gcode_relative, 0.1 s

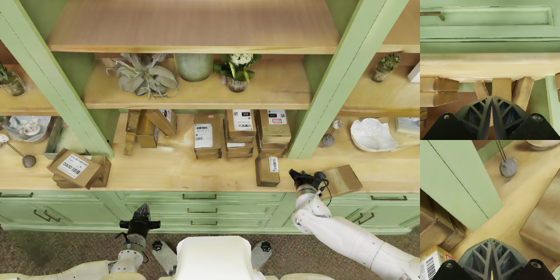R 466 -370 99, 78 -25 -58, -53 -75 -39, 0. L 347 266 72, 91 -2 -40, 2 100 1, 0. Camera -3 3 1085, 54 0 -84, -1 -100 -1

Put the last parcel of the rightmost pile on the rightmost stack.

T1 G91 G1 X-7.3 Y4.4 Z-1.5 A1.6 B-2.4 C-3.1 S0.0
